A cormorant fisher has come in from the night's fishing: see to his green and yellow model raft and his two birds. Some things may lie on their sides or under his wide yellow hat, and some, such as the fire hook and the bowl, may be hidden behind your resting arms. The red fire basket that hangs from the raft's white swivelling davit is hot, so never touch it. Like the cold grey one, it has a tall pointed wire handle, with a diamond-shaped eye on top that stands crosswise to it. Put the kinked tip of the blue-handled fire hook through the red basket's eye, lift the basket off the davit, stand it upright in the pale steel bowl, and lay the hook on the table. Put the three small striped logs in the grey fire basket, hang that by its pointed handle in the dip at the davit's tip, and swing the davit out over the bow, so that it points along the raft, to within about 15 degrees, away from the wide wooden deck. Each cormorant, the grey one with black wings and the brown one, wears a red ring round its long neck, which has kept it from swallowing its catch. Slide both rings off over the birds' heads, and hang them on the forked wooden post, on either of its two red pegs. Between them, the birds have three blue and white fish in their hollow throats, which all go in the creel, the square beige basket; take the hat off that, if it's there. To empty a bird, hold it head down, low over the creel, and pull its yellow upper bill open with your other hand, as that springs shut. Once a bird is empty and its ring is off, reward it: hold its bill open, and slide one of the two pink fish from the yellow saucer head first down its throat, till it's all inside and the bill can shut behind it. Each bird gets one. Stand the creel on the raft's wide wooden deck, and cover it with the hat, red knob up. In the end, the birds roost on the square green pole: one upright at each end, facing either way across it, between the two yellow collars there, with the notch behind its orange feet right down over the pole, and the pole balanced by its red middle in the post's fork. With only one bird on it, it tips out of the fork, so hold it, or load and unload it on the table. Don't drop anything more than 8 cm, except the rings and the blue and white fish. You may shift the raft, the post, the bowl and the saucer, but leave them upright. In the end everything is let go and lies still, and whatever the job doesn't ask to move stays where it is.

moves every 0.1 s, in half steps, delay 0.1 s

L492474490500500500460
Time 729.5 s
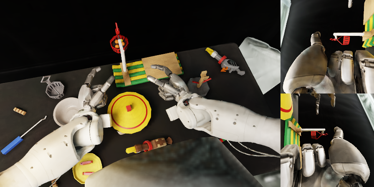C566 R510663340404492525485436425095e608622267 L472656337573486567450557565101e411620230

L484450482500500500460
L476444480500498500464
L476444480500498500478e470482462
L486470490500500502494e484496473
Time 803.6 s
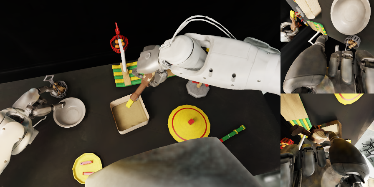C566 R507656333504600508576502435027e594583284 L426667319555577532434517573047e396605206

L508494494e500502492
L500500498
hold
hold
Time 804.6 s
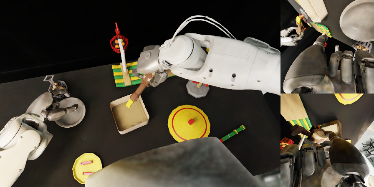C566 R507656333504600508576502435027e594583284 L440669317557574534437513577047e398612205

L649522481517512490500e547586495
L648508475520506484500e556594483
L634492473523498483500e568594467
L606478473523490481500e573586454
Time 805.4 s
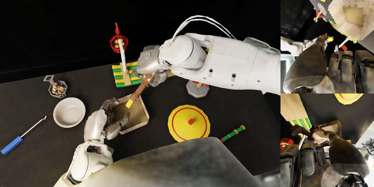C566 R508656333504600508576502435027e594583284 L485666308565548559433500574047e424645191

L491482485508480492500e547520458
L492492490505488497500e529510474
L497498497e513504491
hold
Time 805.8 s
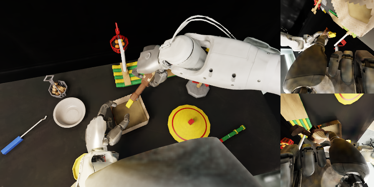C566 R508656333504600508576502435027e594583284 L483663305559542569424500565047e433649183

hold
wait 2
L515510516e505506522
L540528547e516516562
L545526552e518516568
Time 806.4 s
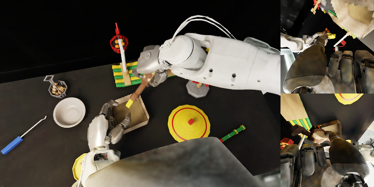C566 R508656333504600508576502435027e594583284 L486665308559542569424500565047e434650186

L522508526e510506533
L505500505
hold
hold
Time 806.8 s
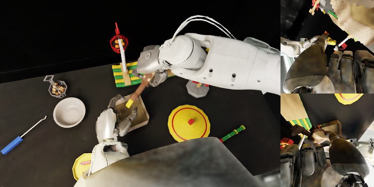C566 R508656333504600508576502435027e594583284 L490667313559542569424500565047e437652193

hold
L500500502500500500460
L500500502498500500460
L500500500500500500482
L500502500500500500489
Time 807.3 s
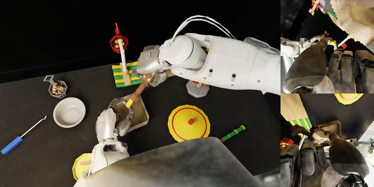C566 R507656333504600508576502435027e594583284 L490667313559542569424500565015e437652193

L500500500500500500489
L500500500500500500489
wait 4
R497490497511500490490
R495480495521500481490
R493476494526500480490
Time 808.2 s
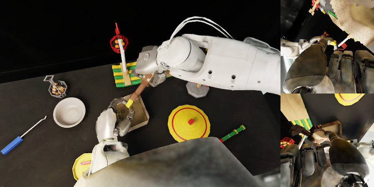C566 R507655333509599513576502435027e594581284 L490667313559542569424500565015e437652193

R492478492526500480490
R490478491526500478490
R490478489526500478490
R490480489526500480490
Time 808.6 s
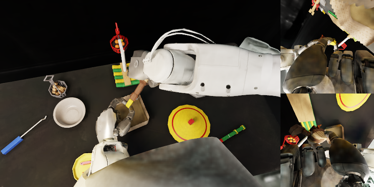C566 R505650331525591532576502435027e589576284 L490667313559542569424500565015e437652193

R489482487526500480490
R487482486526500480490
R487482486526498480490
R492490492514500487490
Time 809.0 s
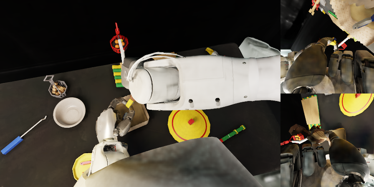C566 R503646328539579548576502436027e582573285 L490667313559542569424500565015e437652193

hold
hold
hold
hold
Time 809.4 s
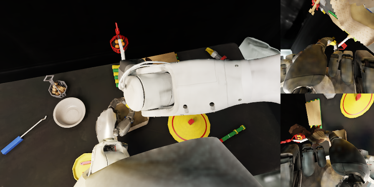C566 R502645327542575551577501436027e580572286 L490667313559542569424500565015e437652193

hold
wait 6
R506506508489498510490
R509512513482498516490
R506508508487500511490
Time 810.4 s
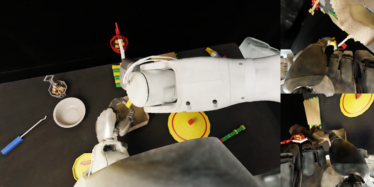C566 R503646328538580547577502436027e582573285 L490667314559542569424500565015e437652193

R507508506489500510490
R508512508485500513490
R508512508485500513490
R506510508487500511490
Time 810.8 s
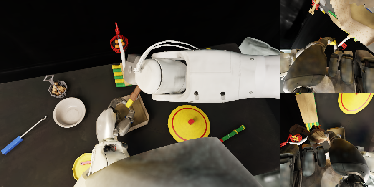C566 R504648330530587539577502436027e586574285 L490667314559542569424500565015e437652193

R507510506487500511490
R505510505487500509490
R505508505490500508490
R503508503492500508490
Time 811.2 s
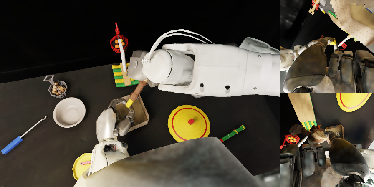C566 R505650331524592530577501436027e590576284 L490667314559542569424500565015e437652193

R503508503492500508490
R503508503492500508490
R503506503492500506490
R501506502492500506490
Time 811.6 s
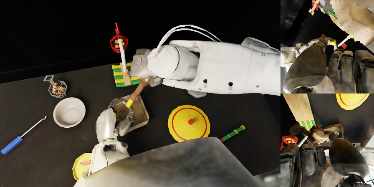C566 R506652332518595525576502435027e592578284 L490667314559542569424500565015e437652193

R501506502492500506490
hold
R501504502495500503490
R501506502493500504490
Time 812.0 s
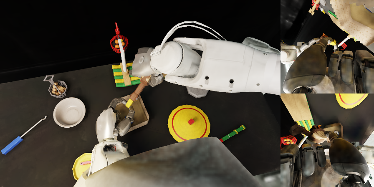C566 R506653332515597520576502435027e592579284 L490667314559542569424500565015e437652193

R502506500492500506490
R502506500494500507490
R501506502494500507490
R501506502492500506490
